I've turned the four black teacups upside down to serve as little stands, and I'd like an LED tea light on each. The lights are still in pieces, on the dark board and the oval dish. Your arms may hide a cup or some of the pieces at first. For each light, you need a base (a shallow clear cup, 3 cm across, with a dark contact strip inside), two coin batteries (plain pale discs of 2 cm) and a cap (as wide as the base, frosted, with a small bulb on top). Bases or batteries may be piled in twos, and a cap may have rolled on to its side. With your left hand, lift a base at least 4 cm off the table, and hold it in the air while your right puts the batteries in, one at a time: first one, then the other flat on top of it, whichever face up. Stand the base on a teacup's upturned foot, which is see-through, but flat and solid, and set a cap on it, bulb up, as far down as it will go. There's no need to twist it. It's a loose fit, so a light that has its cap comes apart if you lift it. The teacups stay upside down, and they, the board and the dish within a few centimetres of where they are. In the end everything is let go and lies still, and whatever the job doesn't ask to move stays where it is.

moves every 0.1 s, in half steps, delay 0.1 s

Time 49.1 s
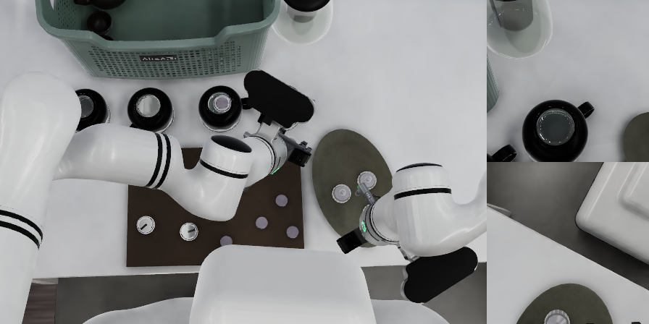C576 R545737281498600503415500448034e597642282 L518738320531588535584493446029e447638290

L434480522510500495500
L437480520527500488500e381568444
L431484515533500486500e370596409
L423486517533494484500
L429486513533496486500
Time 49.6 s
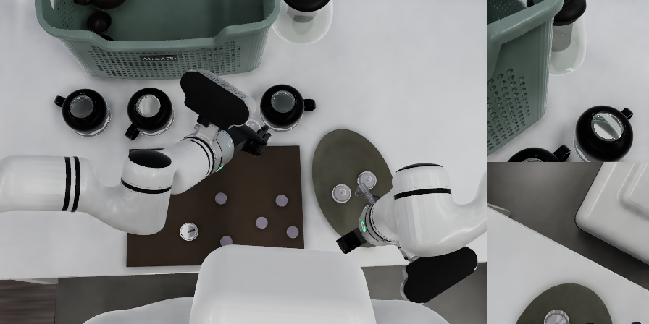C576 R545737281498600503415500448034e597642281 L503733325538578549583495444029e424647278

L439486512529498488500
L443494506517490485500e494604291
L441502506515488487500e505550360
L466500506513492489500
L471498508512498495500
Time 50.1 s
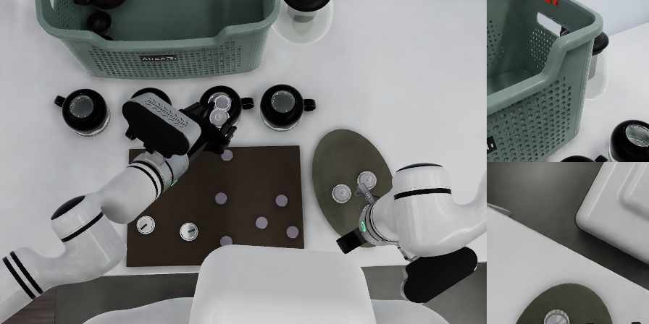C576 R545737281498600503415500448034e597642281 L491729328545562565583500444029e415667241

L479496509508498495500
L487504509
L495508510e517510491
L503506512e523514491
L505506508
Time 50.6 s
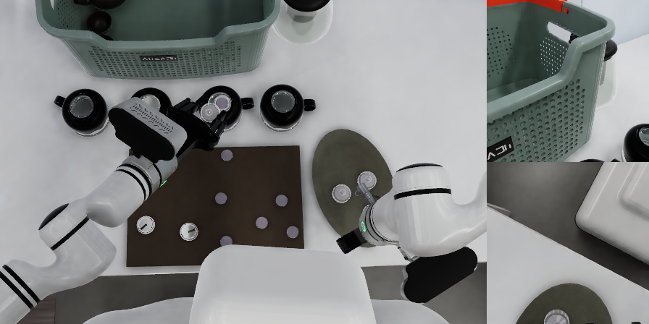C576 R545737281498600503415500448034e597642281 L488730331546557568583501444029e416669236

L503506508
L503506510
L503502508
L500500504e515508489
Le513508489
